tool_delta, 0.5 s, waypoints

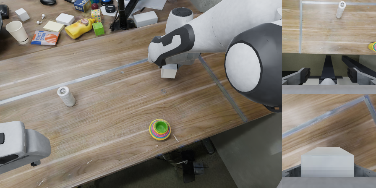R 129 668 558, -2 100 1, 100 2 -6, 65. L -289 452 76, 2 100 -3, 93 -1 36, 78. Camera 752, 0 85 52, 100 0 0

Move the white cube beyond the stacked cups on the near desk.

R493416499497499463495
